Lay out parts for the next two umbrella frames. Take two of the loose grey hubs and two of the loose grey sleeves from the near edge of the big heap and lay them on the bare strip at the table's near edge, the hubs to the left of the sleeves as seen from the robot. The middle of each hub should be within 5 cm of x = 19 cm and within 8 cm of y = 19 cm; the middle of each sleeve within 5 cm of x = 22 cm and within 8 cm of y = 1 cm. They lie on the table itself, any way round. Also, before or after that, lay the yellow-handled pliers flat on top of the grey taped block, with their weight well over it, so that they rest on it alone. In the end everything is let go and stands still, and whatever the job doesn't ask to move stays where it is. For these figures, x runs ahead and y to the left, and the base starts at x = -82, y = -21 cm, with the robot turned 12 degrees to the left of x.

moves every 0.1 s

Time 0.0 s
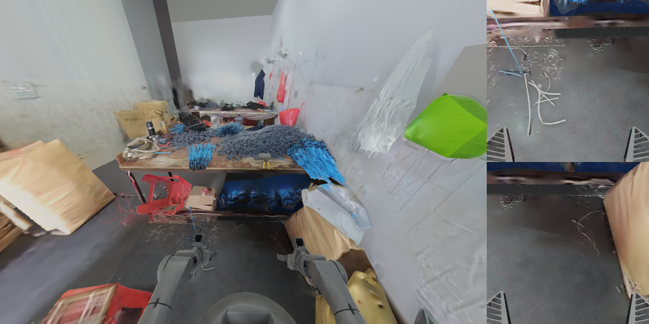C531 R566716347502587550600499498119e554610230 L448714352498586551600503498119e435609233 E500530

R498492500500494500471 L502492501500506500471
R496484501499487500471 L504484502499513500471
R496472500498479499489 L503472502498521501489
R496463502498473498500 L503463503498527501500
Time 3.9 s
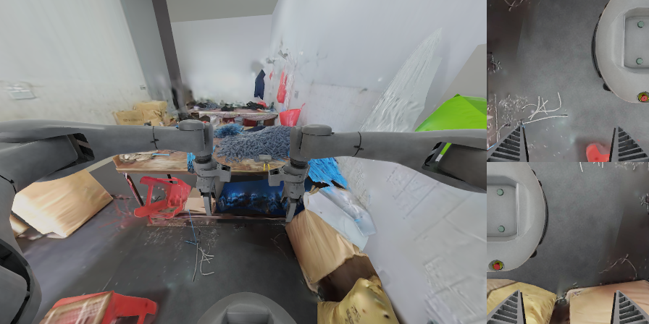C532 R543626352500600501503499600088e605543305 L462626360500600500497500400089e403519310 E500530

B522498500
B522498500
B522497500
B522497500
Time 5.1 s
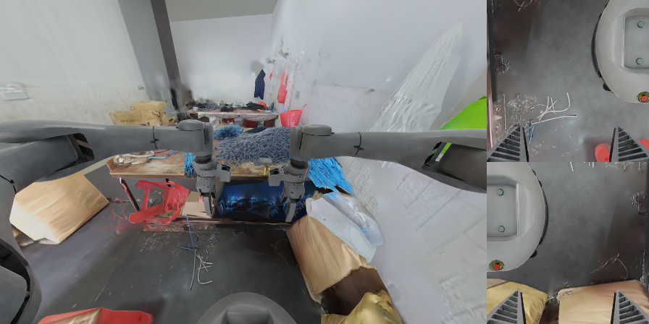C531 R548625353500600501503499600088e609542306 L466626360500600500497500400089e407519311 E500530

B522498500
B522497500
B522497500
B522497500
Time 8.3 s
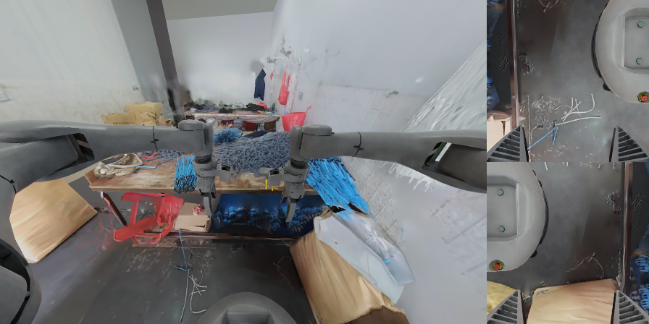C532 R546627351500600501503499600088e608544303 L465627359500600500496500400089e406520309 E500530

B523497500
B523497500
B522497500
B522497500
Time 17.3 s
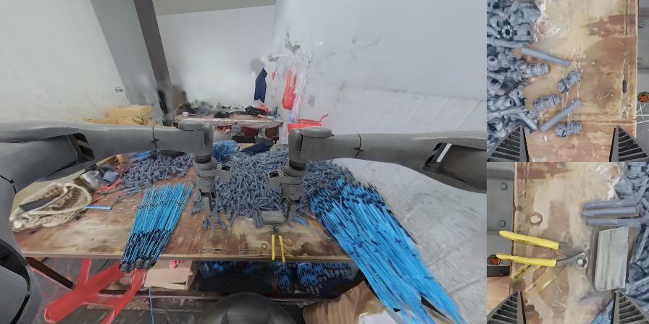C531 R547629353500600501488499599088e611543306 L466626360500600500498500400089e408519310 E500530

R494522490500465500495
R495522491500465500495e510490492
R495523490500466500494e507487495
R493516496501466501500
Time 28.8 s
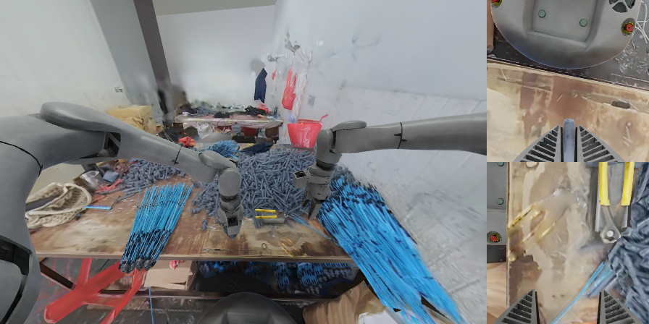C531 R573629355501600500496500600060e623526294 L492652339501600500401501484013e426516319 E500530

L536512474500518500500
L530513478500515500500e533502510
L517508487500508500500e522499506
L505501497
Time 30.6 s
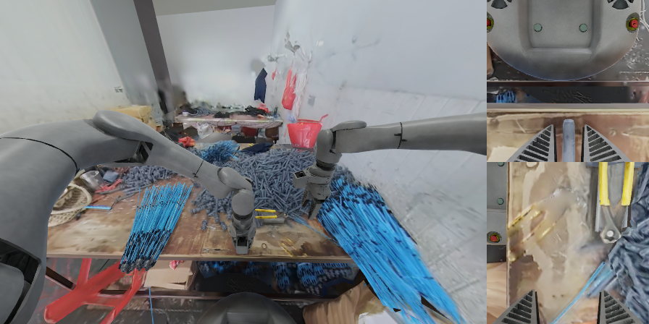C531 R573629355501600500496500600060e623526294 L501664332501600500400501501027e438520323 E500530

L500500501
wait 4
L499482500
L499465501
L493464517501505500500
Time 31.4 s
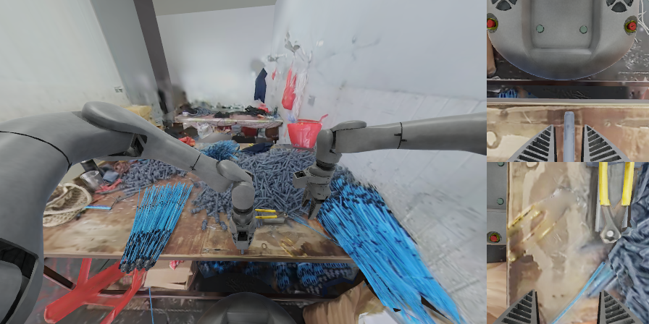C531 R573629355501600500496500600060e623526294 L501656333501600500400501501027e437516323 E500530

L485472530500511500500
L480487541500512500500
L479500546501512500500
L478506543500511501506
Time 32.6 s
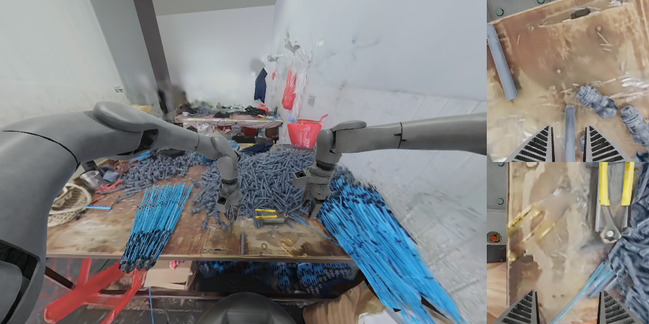C531 R573629355501600500496500600060e623526294 L487654364500600500404500529032e441517323 E500530

L500500498
hold
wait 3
L500509500
L500518500
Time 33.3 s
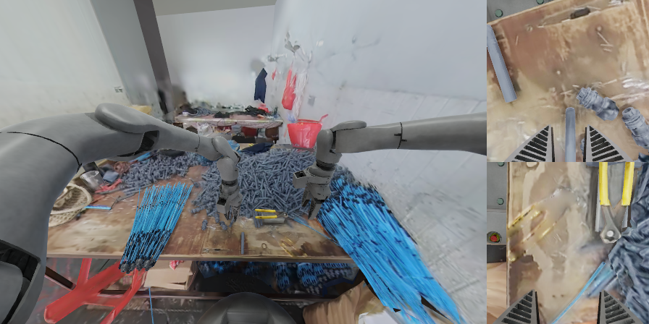C531 R573629355501600500496500600060e623526294 L487657364500600500405500530032e442518324 E500530

L500521499
L500520500
L500515500
L500511500
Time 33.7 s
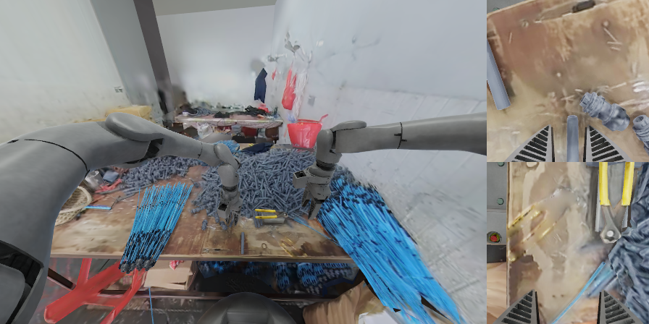C531 R573629355501600500496500600060e623526294 L487663363500600499405500531032e443522324 E500530

L499506501500499500495
L499502501501499500495
L499501501501500500494
L498500502500500500494
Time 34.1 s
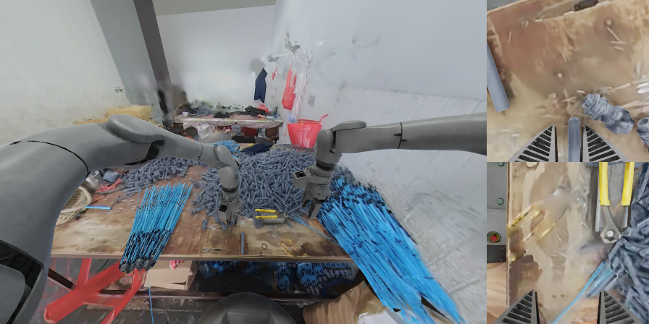C531 R573629355501600500496500600060e623526294 L487664363501600500405501530023e443523324 E500530

L498500502500499500494
L498500500500499500494
L499500500500500500494
L500500501500500500494
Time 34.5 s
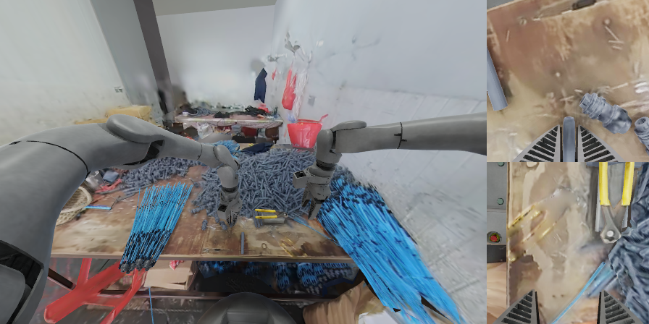C531 R573629355501600500496500600060e623526294 L487664364501600500405501530014e443523324 E500530

L500500501500500500495
L500500499500500500495
L500500499500500500495
L500500499500500500507
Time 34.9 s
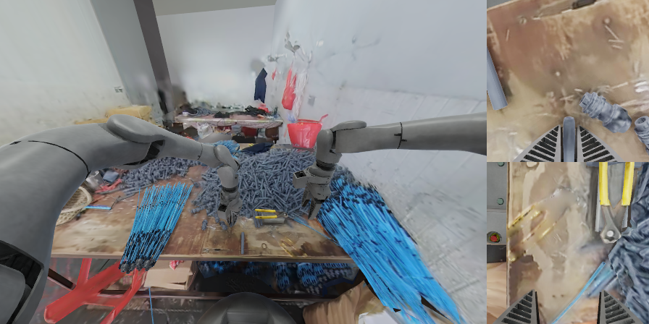C531 R573629355501600500496500600060e623526294 L487664364501600500405501530012e443523324 E500530

hold
hold
L500483500
L500466500
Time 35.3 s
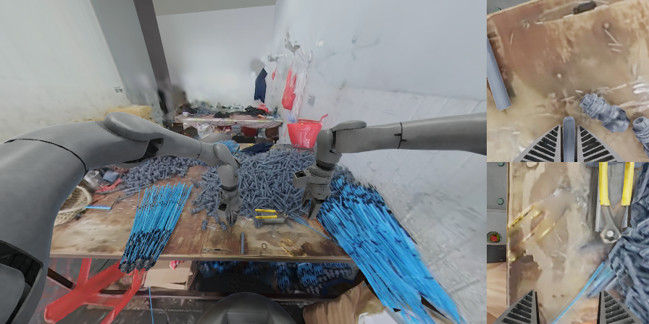C531 R573629355501600500496500600060e623526294 L487661363500600499404501530013e442521324 E500530

L511462488501496500500
L523466475501491500500
L532482466501489500500
L536495462501489500500
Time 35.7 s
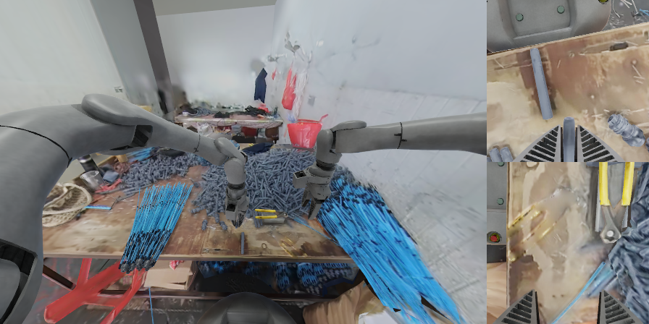C531 R573629355501600500496500600060e623526294 L496651351500600499401500517013e440513323 E500530

L537504459501489500500
L537508459501490500500
L531512463500491500500
L525515468500492500500
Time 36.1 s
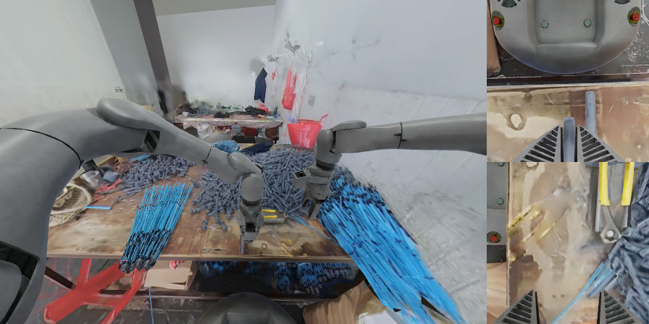C531 R573629355501600500496500600060e623526294 L510655336500600501400500503013e444515324 E500530

L514509482500496500500
L505503492
hold
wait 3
L501510500
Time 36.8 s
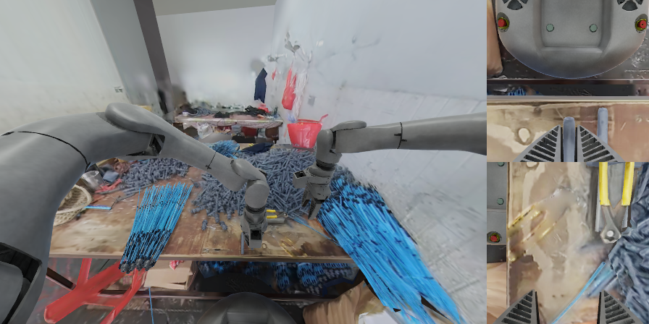C531 R573629355501600500496500600060e623526294 L512657333500600500400500501013e446518324 E500530

L501521500
L500521500
L500516500
L500508501
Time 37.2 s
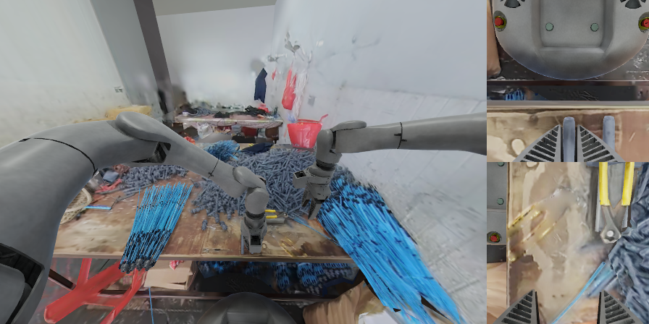C531 R573629355501600500496500600060e623526294 L512664332500600500400500501013e448522325 E500530

L500503501
L500501502500500500516
L500501502500500500516
L500500500500500500509
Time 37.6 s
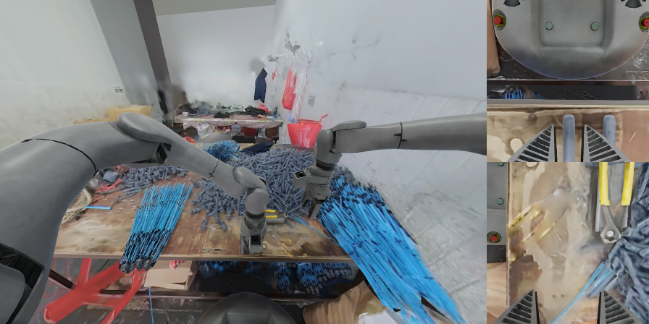C531 R573629355501600500496500600060e623526294 L512664333500600500400500500026e448522325 E500530

Le503496499
Le503496499
L501499502
hold
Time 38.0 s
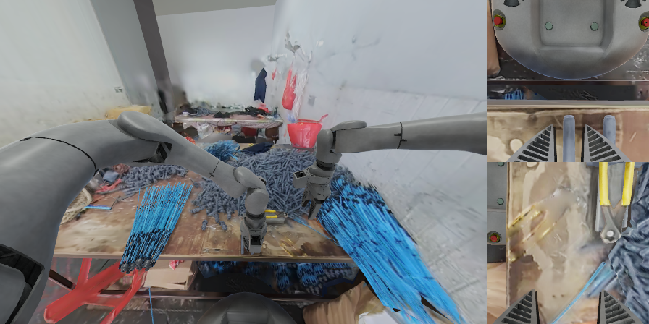C531 R573629355501600500496500600060e623526294 L512664333500600500400500500027e449522325 E500530

hold
hold
hold
hold
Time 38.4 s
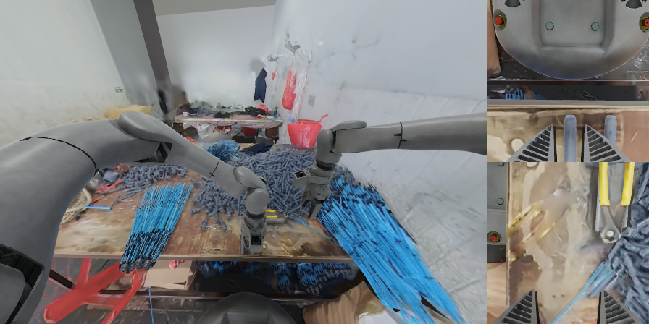C531 R573629355501600500496500600060e623526294 L512664333500600500400500500027e448521325 E500530

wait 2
L499482500
L498464500
L486464512501491500506
L473471522501483500506
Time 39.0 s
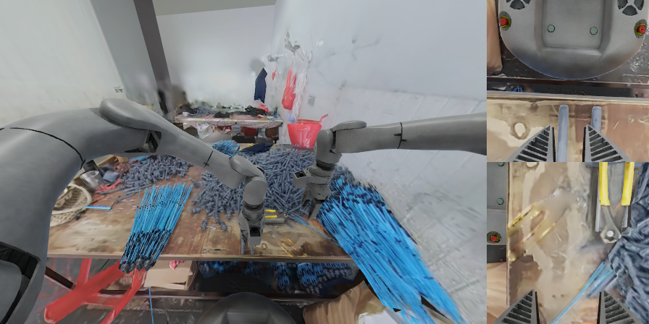C531 R573629355501600500496500600060e623526294 L508653334500600499400500492031e443515323 E500530

L464486531501479500508
L460498533501478500506
L457504533501477500508
L459504533501477500506
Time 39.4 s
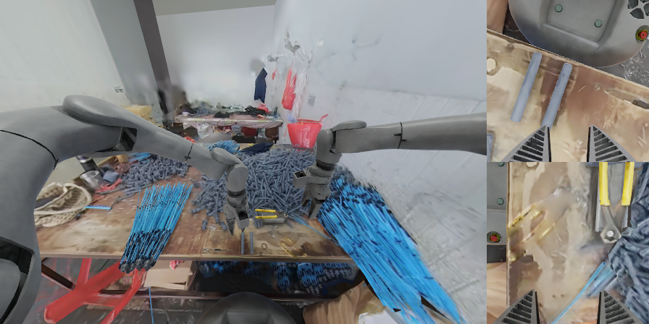C531 R573629355501600500496500600060e623526294 L493652347500600500407500463040e431513321 E500530

L459505532500478500508e481501493
L460506530500479500506
L466503528501482500505
L471503523501485500500
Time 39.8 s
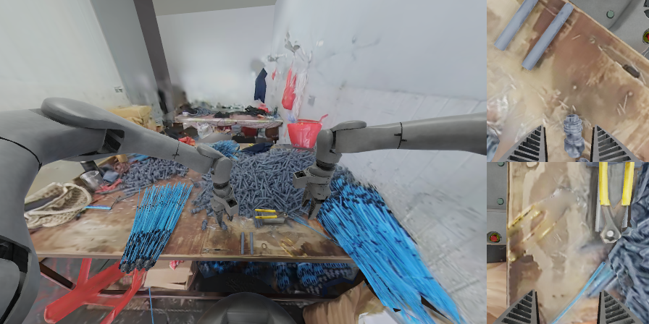C531 R573629355501600500496500600060e623526294 L479654358501600500420501439047e425514319 E500530

L483503511500491500500
L493502503500497501500
L498501500
hold
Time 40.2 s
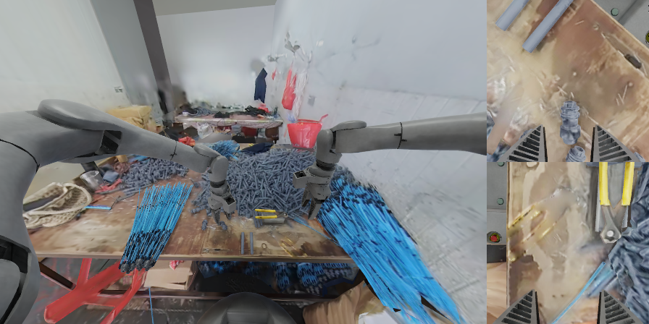C531 R573629355501600500496500600060e623526294 L477654360501600500423501436048e424515318 E500530

L498501500
L498501500
hold
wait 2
L499512500
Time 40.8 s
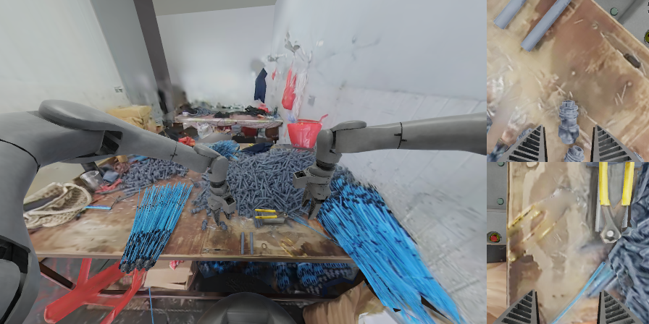C531 R573629355501600500496500600060e623526294 L476655360500600500424500435048e425516319 E500530

L499524500500499500500
L500523499
L500518499
L501509500500500499495
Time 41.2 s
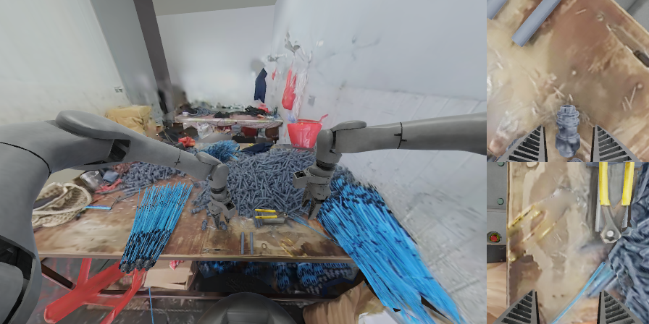C531 R573629355501600500496500600060e623526294 L476663360500600500425500434047e426520320 E500530

L501503500500500499495
L501500500500500500493
L501500500500500500493
L501500500500500500493
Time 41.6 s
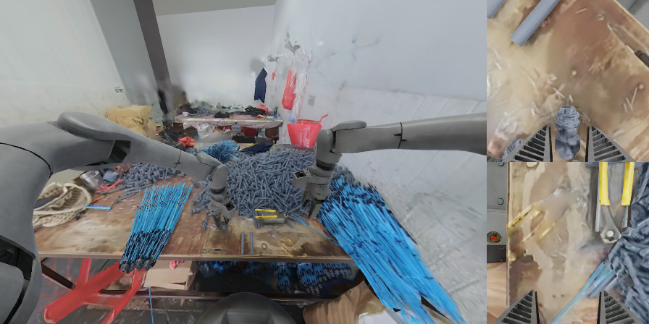C531 R573629355501600500496500600060e623526294 L476663360500600500425500434035e426521320 E500530

L501500500500500500493
L501500500500500500493
L501500500500500500493
L500499500500500500493
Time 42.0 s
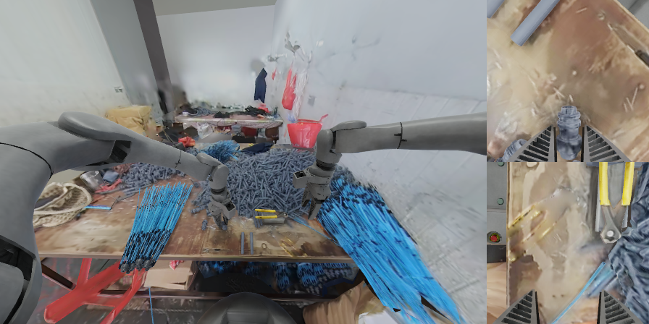C531 R573629355501600500496500600060e623526294 L476664360500600500425500434026e426521320 E500530

L500499499500500500493
L500499499500500500495
L500484500501500500495
L500469500501500500507
